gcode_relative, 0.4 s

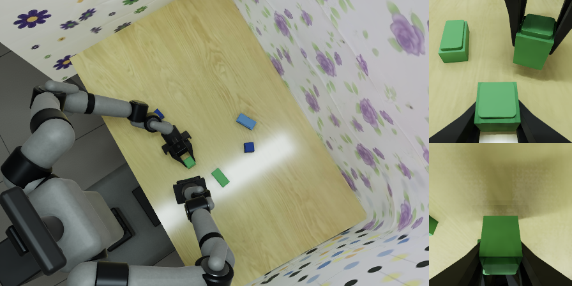R 273 -55 49, 11 34 -93, -93 36 2, 31. L 310 7 19, -2 -88 -47, -100 2 0, 31. Camera 321 -143 1512, 6 10 -99, 82 -57 0

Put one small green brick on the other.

T1 G91 G1 X19.0 Y26.6 Z24.1 A-0.5 B0.2 C12.1 S18.7
T2 G91 G1 X0.5 Y0.1 Z-0.1 A0.0 B0.0 C0.0 S19.4
